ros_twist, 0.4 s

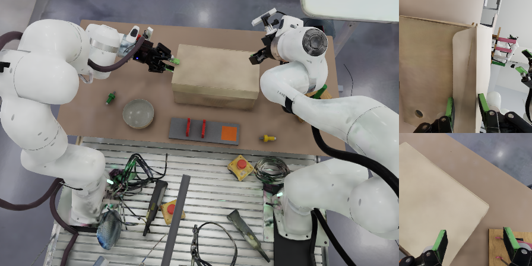R 451 -211 254, 52 22 -82, 61 -77 18, 82. L 448 111 126, -11 -93 -34, 23 -36 91, 36. Camera -248 -25 1162, 37 1 -93, 8 -100 1

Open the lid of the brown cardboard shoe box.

right_twist: {linear: {x: 0.000, y: 0.000, z: 0.000}, angular: {x: 0.00, y: 0.00, z: 0.00}}
right_gripper: {position: 0.082}
left_twist: {linear: {x: 0.023, y: -0.001, z: 0.071}, angular: {x: 0.03, y: 0.70, z: 0.01}}
left_gripper: {position: 0.000}
